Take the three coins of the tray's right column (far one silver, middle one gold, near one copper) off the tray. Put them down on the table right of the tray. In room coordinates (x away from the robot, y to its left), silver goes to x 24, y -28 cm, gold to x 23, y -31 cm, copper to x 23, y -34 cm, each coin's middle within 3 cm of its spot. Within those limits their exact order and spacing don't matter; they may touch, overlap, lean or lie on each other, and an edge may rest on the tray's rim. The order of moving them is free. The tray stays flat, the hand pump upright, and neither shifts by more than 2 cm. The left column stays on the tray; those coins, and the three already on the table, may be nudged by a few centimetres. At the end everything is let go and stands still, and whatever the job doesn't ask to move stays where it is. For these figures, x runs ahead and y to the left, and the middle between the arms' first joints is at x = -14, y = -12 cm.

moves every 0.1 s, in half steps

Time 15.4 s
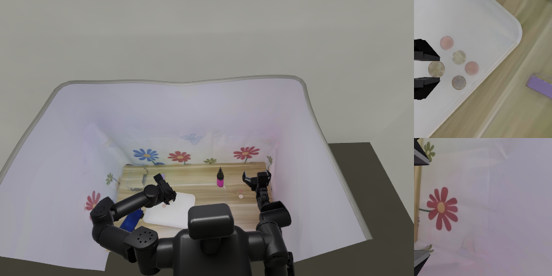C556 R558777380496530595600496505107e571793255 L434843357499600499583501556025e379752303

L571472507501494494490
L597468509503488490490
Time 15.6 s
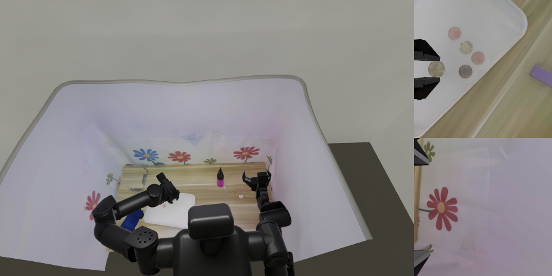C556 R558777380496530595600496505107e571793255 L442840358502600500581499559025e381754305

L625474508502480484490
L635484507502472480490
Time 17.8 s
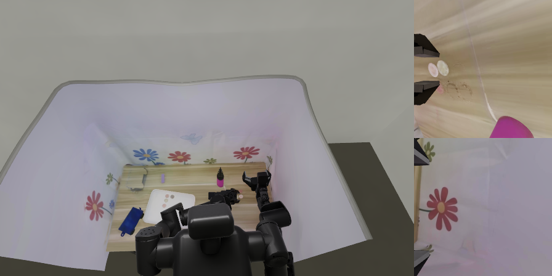C556 R558777380496530595600496505107e571793255 L541848366547584527503468595036e448787310

hold
hold
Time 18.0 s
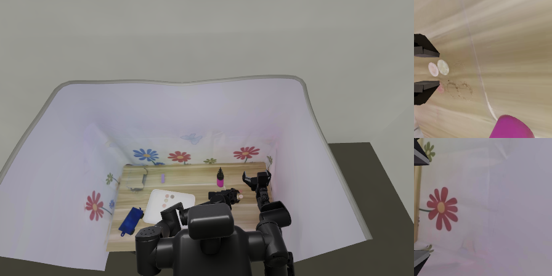C556 R558777380496530595600496505107e571793255 L541848366547584527503468595036e448787311

hold
hold
L494480499
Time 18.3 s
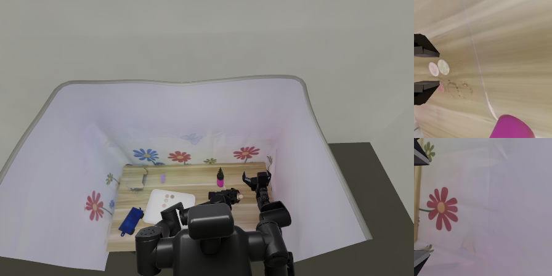C556 R558777380496530595600496505107e571793255 L541847366547584527503468595036e448787311

L486462499
L444450503500508504500
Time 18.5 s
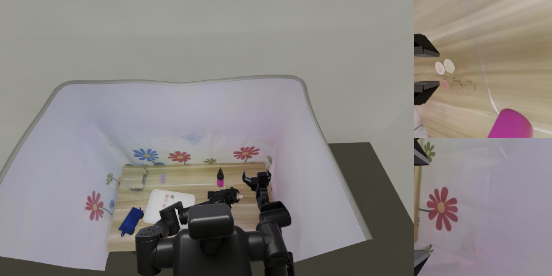C556 R558777380496530595600496505107e571793255 L538843365547584526504469595036e444786312

L406446503501514508500
L370466508503524516500
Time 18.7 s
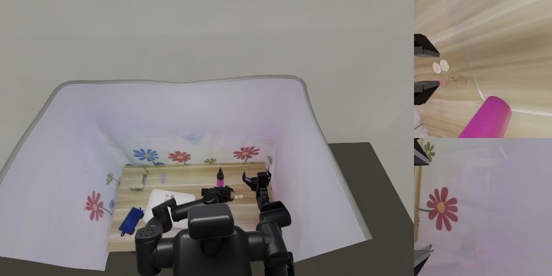C556 R558777380496530595600496505107e571793255 L527838365546586522512469594036e434783315

L362484503502536522500
L354496506503542528500e381452513
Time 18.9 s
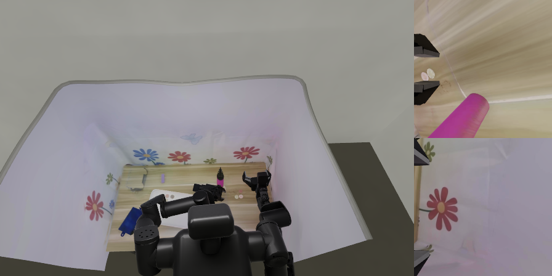C556 R558777380496530595600496505107e571793255 L513837365541590516528471591036e421779317

L360496505503546530500e394450504
L364500503501546530500
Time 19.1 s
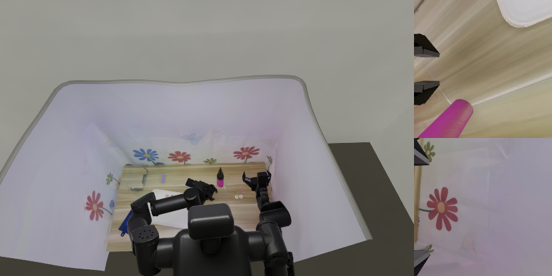C556 R558777380496530595600496505107e571793255 L499837364533594510547475585036e410773318

L364498507501546530500
L362498507501546530500
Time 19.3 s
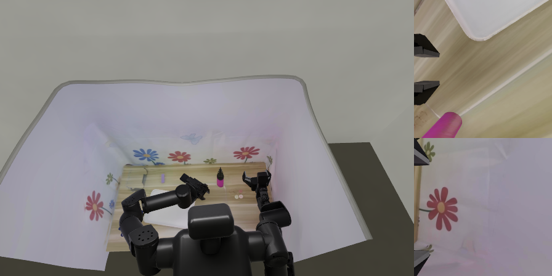C556 R558777380496530595600496505107e571793255 L485837364525597504563481575036e402767318

L360500505501546530500
L354500506501542530500e436452478
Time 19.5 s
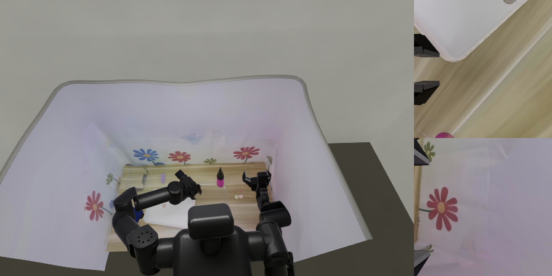C556 R558777380496530595600496505107e571793255 L471837364514599501577488563036e395761317

L350500506501540528500e441458471
L362512505500532520500
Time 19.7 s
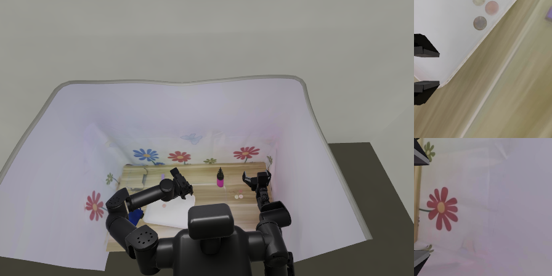C556 R558777380496530595600496505107e571793255 L457838364506600500586495551036e389757314

L372520506501522516500
L398528502501510510500
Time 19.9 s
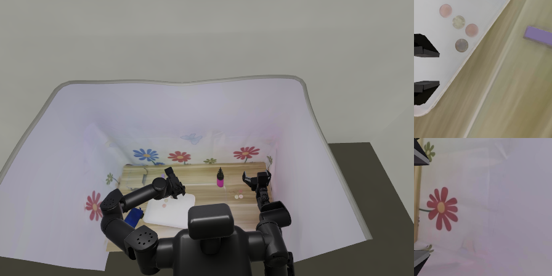C556 R558777380496530595600496505107e571793255 L445840365501600500589499545036e385754312

L420530501
L448524499
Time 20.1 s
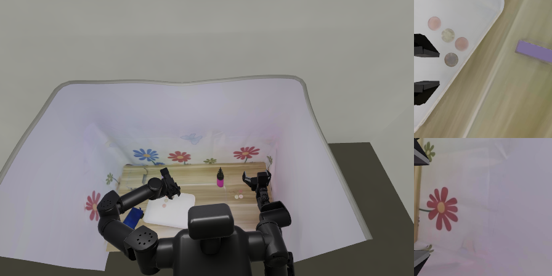C556 R558777380496530595600496505107e571793255 L438843365500600500590500544036e383753310

L464520497
L484512498
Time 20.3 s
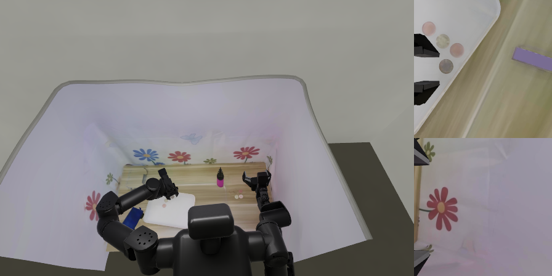C556 R558777380496530595600496505107e571793255 L435844365500600500590500545036e383752309

L492506497
hold
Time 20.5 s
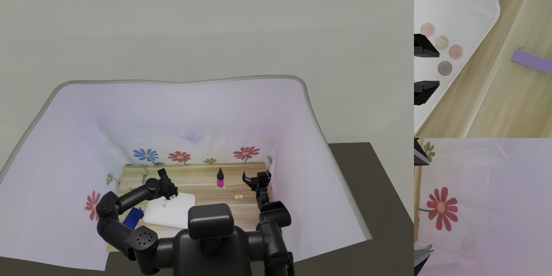C556 R558777380496530595600496505107e571793255 L435845365500600500589500545036e383753309

hold
L498510498
L498520498
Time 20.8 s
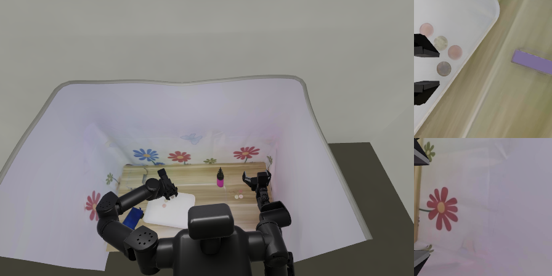C556 R558777380496530595600496505107e571793255 L435846365500600500589500545036e383753309

L500526496
L502526496
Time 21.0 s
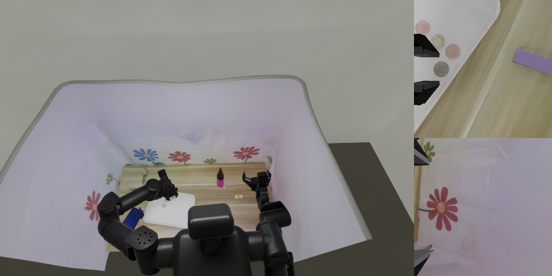C556 R558777380496530595600496505107e571793255 L435848365500600500589500545036e384754309

L500520498
L500514498
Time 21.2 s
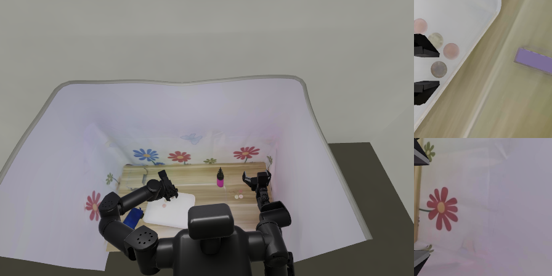C556 R558777380496530595600496505107e571793255 L434850365500600500589500545036e384754309

L500510498
L500508498
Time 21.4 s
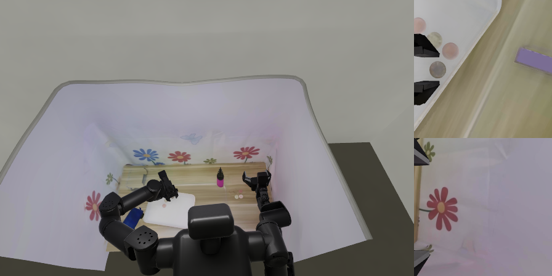C556 R558777380496530595600496505107e571793255 L434851365500600500589500545036e384755309

L500504500500502500477
L502502500500502500477
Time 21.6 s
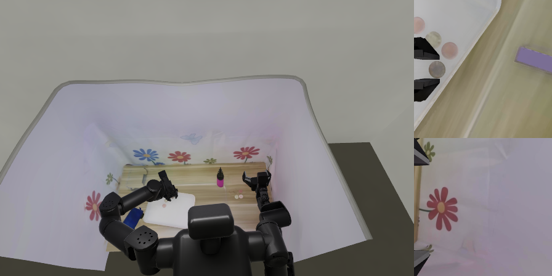C556 R558777380496530595600496505107e571793255 L434851365500600500590500544027e385755310

L500502500500500500485
L500502498500500500490
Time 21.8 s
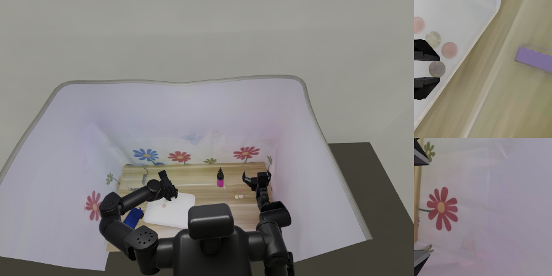C556 R558777380496530595600496505107e571793255 L435851365500600500590500544025e385755310

L500500498498500500490
L500500498498500500490
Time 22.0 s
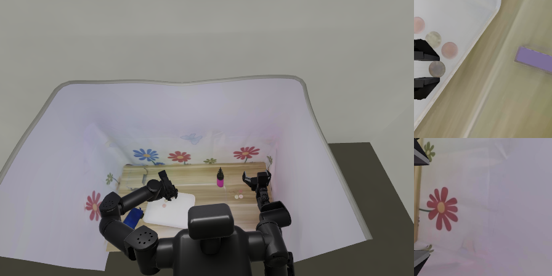C556 R558777380496530595600496505107e571793255 L435851365500600500590500544025e385755310

L500492498
L500484498
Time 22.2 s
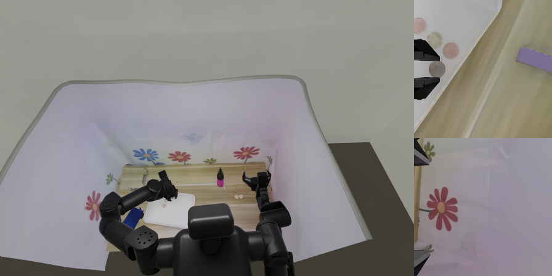C556 R558777380496530595600496505107e571793255 L435850364500600499590500544025e384755310

L500472502
L500464504
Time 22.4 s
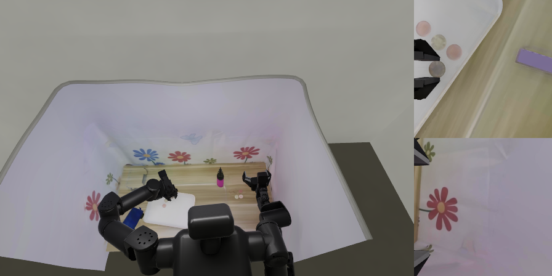C556 R558777380496530595600496505107e571793255 L435848364500600499590501544025e384754309

L500466504
L500474504
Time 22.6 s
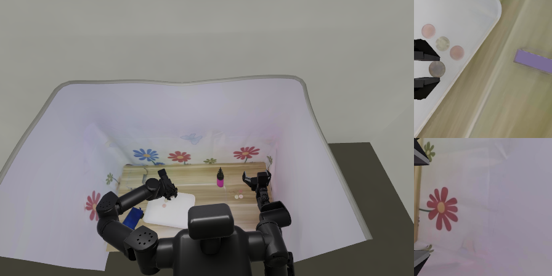C556 R558777380496530595600496505107e571793255 L435845364500600499590500544025e383752309

L498486504
L498494502
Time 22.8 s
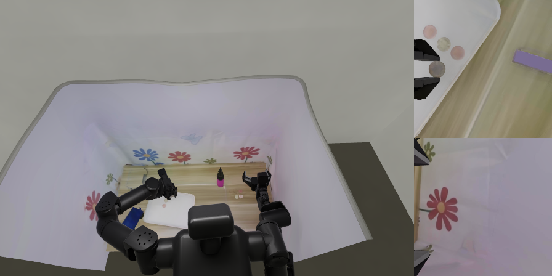C556 R558777380496530595600496505107e571793255 L435844365500600499590500544025e382752309

hold
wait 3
L516490502
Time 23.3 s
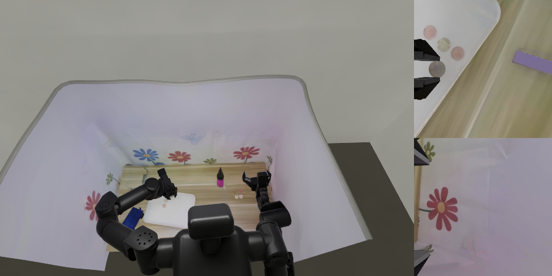C556 R558777380496530595600496505107e571793255 L435843365500600499590501544025e382752309

L532480503
L579472503501490494490
